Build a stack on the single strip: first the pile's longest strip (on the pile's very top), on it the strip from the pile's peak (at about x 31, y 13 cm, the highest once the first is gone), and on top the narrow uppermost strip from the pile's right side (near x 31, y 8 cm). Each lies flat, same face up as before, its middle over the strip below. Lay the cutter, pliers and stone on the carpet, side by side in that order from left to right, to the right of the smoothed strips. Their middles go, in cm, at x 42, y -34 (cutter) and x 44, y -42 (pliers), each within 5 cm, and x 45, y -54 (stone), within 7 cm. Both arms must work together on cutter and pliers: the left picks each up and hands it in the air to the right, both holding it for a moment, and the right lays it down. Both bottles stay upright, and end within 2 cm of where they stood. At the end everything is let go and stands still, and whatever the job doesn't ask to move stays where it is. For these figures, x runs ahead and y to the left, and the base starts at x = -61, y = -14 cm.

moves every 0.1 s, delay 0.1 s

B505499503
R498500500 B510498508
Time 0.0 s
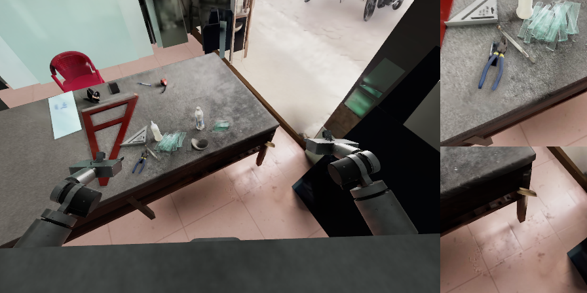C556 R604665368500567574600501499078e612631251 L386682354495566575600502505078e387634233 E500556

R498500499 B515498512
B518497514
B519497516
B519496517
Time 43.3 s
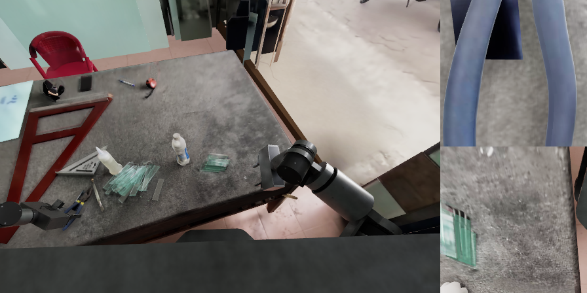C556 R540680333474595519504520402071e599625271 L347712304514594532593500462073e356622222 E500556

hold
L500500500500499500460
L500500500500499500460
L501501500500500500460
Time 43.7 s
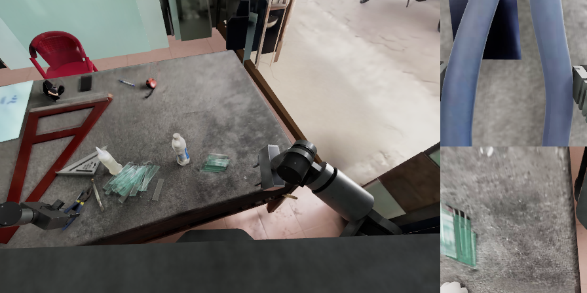C556 R540680333474595519504520402071e599625271 L347712304514594532593500462055e356622222 E500556

L500500500500500500460
L499500500500500500460
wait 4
L500493500
L500486500
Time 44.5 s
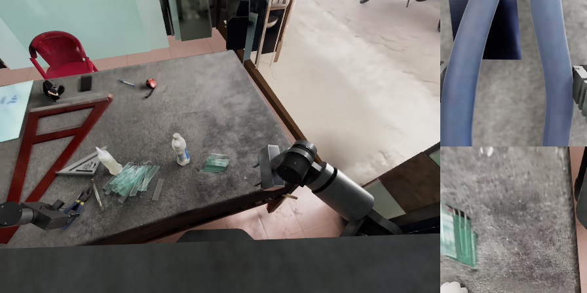C556 R540680333474595519504520402071e599625271 L347712304514594532593499462055e356622222 E500556

L500476500
L500467500
L499474499
L499482499
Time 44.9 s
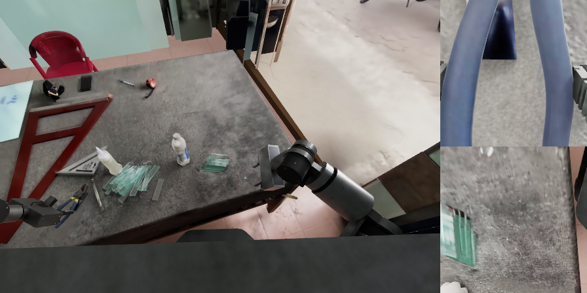C556 R534678336474595519503520402071e593622274 L341698309514594532592499462055e347617224 E500556

L500491500
hold
hold
hold
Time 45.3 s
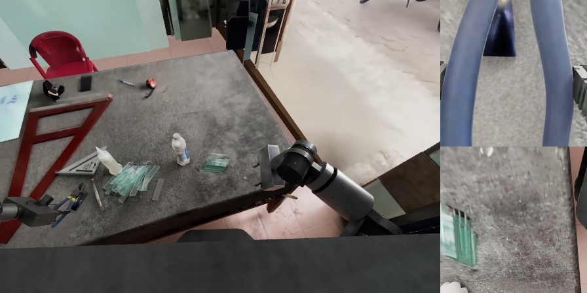C556 R534678336474595519503520402071e593622274 L341695309514594532592499462055e346616223 E500556

R498501500500500501492 L506500501500501501490
R496500500501500501492 L513500503500503501490
R495500499 L524500506501507500490
R493499500500500502500 L532499509502509501490
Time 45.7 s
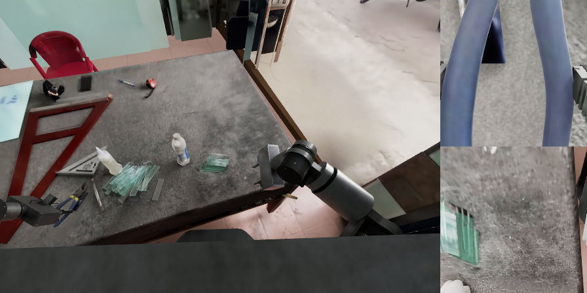C556 R533677337473594520503521402064e593622274 L345695310514594531591500458055e347617224 E500556

R490499500501500503500e504498504 L543498512502513502490
R489499499e504498504 L553497514502515501490
R487499499501499502500 L556496515503516501490
R484499500501499503500 L558496516503518502490
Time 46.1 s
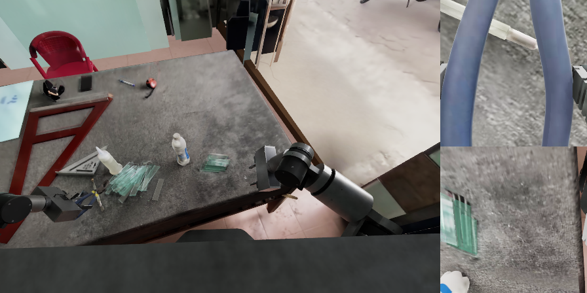C556 R529677336470593521502522403063e593622275 L365694315518593531581504441055e351621229 E500556

R482499499501499503500 L559495517503518502490
R480498499502499504500 L560495517503518502490
R478498499502499504500 L559495517504519502490
R476498498502499504500e497498504 L558493517504520502490
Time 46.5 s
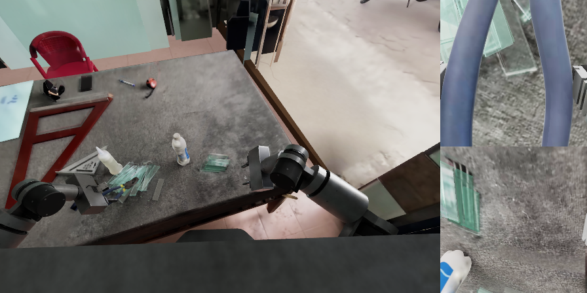C556 R520676336465591522503525403063e590622275 L391691323524593529561509421055e358625239 E500556

R474497498502499505500e497497505 L558493516503519502490
R474497499502498504500 L559493516503518502490
R475498499502499504500 L560493514503516501490
R475497499502499505500 L560493512503514501490
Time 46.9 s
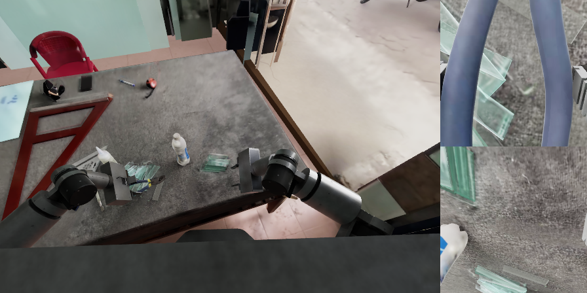C556 R509675335459588524503527404063e587621275 L417689330529592526535514408055e367627254 E500556

R478498499502499504500 L560492508502512501490
R479498499502499503500e498496506 L561492506502510501490
R481498499502499503500e501496508 L561492505502509501490
R484498500502499503500 L562492503502508500490
